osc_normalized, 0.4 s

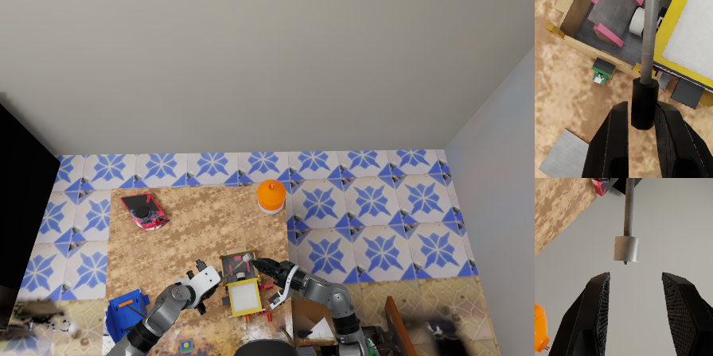R 301 13 185, 48 84 -24, -32 43 84, 31. L 251 142 109, 29 -42 -86, -82 -57 0, 13. Camera 73 13 1146, 44 -3 -90, -3 -100 2

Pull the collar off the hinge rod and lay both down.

[-0.002, -0.003, -0.002, 0.000, 0.000, 0.000, 0.24, -0.002, -0.001, -0.002, 0.000, 0.000, 0.000, 1.00]
